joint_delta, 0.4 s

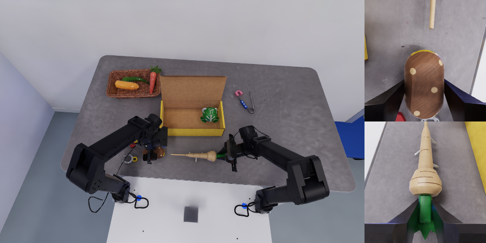R joints 17 80 34 -26 -40 -70, 203 -122 33, 0 67 -74, 100 5 4, 19. L joints -28 79 48 -56 6 58, 195 187 52, -1 -13 -99, -100 -9 2, 56. Camera -160 45 957, 50 2 -86, 7 -100 2

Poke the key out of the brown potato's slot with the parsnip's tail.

R500500500500500500481 L481509487514492514460
